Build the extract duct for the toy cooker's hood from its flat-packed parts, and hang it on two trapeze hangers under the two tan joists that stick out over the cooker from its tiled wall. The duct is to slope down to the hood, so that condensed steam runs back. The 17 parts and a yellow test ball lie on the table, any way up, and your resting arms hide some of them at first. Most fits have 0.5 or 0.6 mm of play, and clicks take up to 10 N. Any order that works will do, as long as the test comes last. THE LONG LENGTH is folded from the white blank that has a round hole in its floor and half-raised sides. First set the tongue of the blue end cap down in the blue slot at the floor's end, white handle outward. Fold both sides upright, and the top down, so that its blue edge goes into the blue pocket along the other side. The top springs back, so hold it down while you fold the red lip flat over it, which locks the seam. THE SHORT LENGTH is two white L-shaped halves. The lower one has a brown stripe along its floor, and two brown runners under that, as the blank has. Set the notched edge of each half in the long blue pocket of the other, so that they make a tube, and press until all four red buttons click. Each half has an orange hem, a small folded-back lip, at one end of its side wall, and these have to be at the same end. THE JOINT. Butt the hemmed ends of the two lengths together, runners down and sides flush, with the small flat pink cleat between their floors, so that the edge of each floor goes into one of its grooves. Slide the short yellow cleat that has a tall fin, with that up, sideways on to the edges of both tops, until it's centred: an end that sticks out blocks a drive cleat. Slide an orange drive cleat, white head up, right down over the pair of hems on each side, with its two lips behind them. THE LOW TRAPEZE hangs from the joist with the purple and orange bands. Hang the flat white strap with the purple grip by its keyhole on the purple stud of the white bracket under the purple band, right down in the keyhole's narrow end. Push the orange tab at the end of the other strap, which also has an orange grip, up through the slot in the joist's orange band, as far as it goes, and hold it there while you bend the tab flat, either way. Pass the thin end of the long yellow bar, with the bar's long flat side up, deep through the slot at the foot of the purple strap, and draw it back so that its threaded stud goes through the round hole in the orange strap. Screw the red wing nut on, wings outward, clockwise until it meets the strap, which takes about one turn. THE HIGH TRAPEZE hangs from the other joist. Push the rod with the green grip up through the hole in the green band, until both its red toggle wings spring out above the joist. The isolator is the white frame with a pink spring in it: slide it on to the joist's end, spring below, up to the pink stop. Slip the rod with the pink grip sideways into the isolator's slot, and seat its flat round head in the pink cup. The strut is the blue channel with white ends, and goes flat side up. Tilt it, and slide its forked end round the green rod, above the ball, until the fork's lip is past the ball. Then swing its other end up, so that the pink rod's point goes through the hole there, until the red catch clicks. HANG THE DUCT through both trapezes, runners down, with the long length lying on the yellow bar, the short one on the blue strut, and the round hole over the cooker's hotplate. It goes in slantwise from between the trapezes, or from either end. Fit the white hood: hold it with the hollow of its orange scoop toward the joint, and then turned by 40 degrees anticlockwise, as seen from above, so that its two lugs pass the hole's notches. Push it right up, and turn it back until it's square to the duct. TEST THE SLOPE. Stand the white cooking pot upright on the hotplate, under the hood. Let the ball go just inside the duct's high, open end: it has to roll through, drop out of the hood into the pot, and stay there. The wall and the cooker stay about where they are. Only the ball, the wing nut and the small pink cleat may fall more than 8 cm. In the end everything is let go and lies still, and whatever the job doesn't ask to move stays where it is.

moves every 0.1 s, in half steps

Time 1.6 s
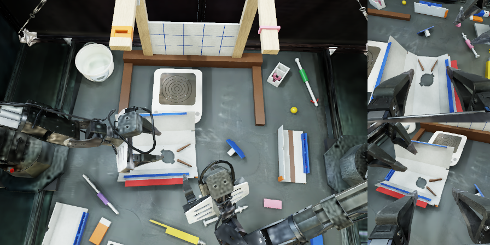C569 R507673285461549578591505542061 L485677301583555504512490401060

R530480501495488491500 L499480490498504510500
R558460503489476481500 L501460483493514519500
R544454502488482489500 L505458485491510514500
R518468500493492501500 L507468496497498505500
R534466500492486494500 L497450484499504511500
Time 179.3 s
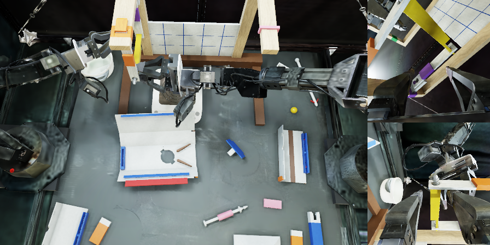C569 R468653342400505506495400497043 L463640361589501545467570563059

R498492510
R499498514
R499500514
R498500513
R499500517
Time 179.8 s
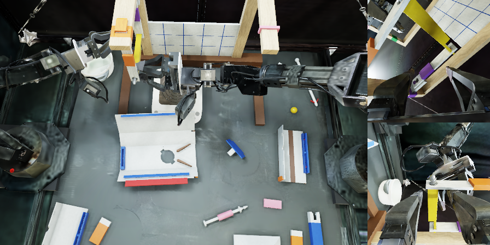C569 R468652342400504504496400497043 L463640361589501545467570563059

R499502511
R499502508
hold
hold
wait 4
R495498504501502502500
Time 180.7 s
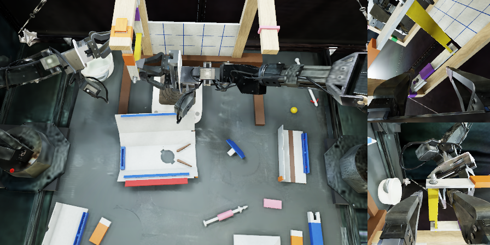C569 R468652344400503505497400498043 L463640361589501545467570563059

R491500508
R488498508
R494502505
hold
R500504503
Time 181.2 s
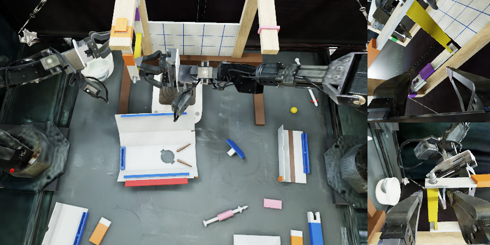C569 R466652345400502506498400498043 L463640361589501545467570563059

hold
hold
R499504498
hold
hold
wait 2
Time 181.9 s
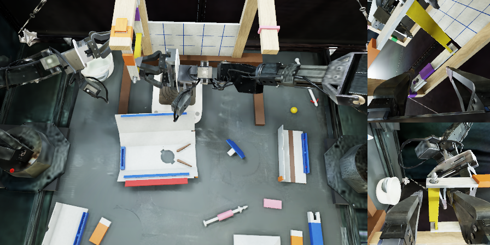C569 R466653345400503506497400498043 L463640361589501545467570563059

R500500500501500502464
R499500498501500502464
R500498500501500502478
R500496497501500502491
R500494497501500502491
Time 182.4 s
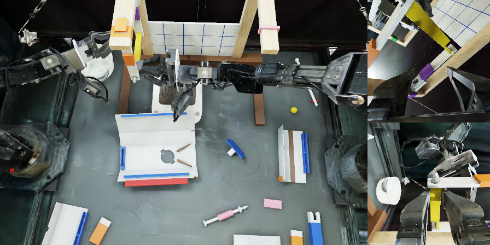C569 R466653345400503506497400497017 L463640361589501545467570563059

R500496497501500502491
hold
hold
hold
hold
hold
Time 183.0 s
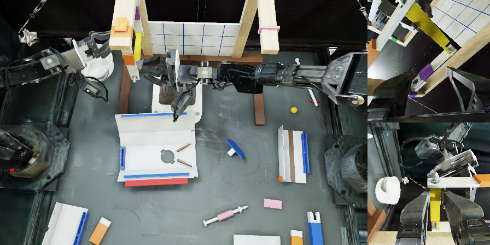C569 R466653345400502506497400497017 L463640361589501545467570563059

hold
hold
hold
hold
L489498512491492502500
L479496518483484504500
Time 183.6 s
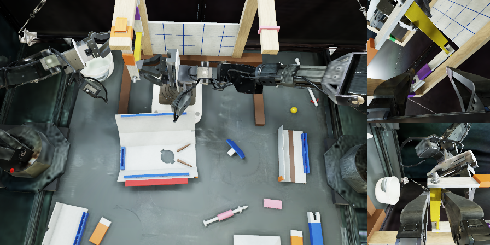C569 R466653345400502506498400497017 L462640362588504547465572560059

L478496530474474504500
L483494536473470502500
L491496529470472502500
L490500522467472499500
L488502513466472498500
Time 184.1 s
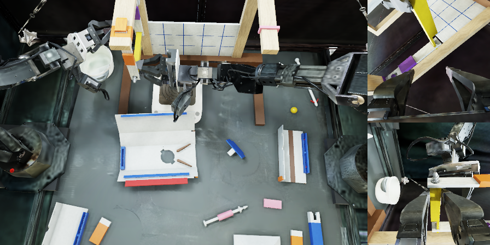C569 R466653345400502506498400497017 L458642367576519562453582532059

L488506505465474496500
L490510495465476499500
L488512492460482497500
L493506492473488497500
L497496497490496498500
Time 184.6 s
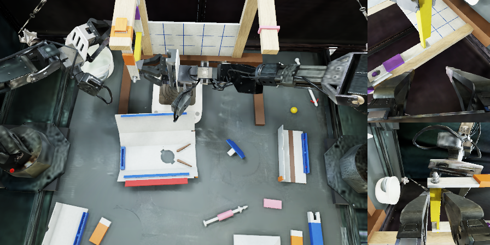C569 R466653345400502506498400497017 L456646366567535565450586505059

L501490502
L504490502
L504490502
L503490503
L503494500
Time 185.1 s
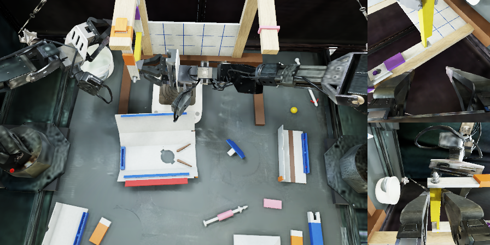C569 R466653345400502506498400497017 L456645366567535566450587504059

L503496500
hold
hold
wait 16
L499516480483498496500
L497536460468494494500
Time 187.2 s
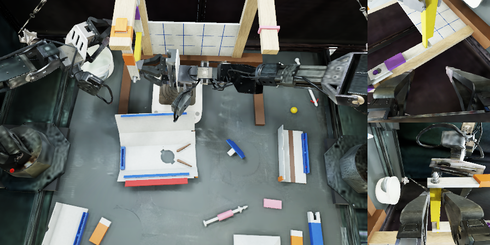C569 R467653345400502506498400497017 L456645365567537564452588499059

L497548444458494491500
L496558437455496494500
L493562434455496497500
L493560431455496497500
L495558427453496498500
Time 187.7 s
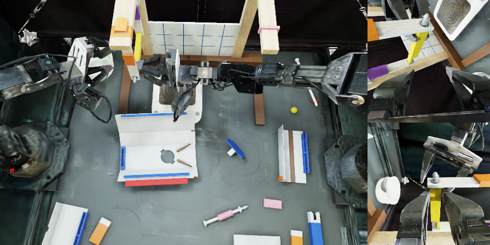C569 R467653345400502506498400497017 L456655352568552552459585468059

L493558424453496501500
L493556422454498503500
L491556420456498504500
L492540446469498503500
L494538444470500505500
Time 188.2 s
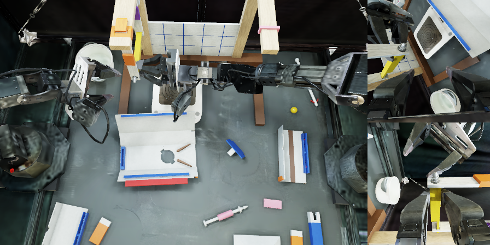C569 R467653345400502506498400497017 L456663337567565536460573444059

L490542437464498507500
L492534446471500507500
L490534440471500507500
L488538431465500509500
L489532441473502508500
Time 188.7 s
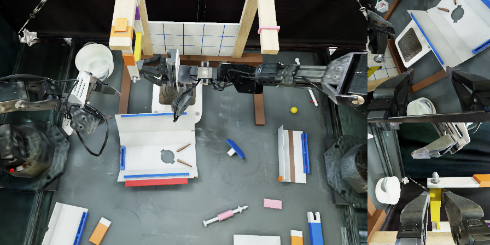C569 R467653345400502506498400497017 L455668324565574519459555427059

L486532438471502512500
L484532429466500513500
L487526440472502511500
L486524438474504512500
R501498504 L482524431469500516500
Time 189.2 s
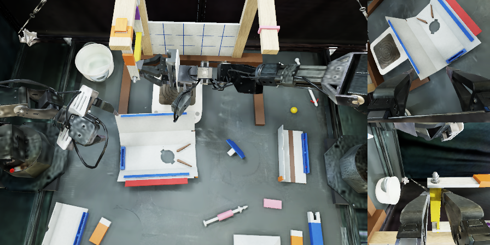C569 R466653345400502506498400497017 L453672311559580502457534417059

L484522439475502514500
L483518435475504517500
L479516431472504519500
L483512438476504518500
L482510436477504520500
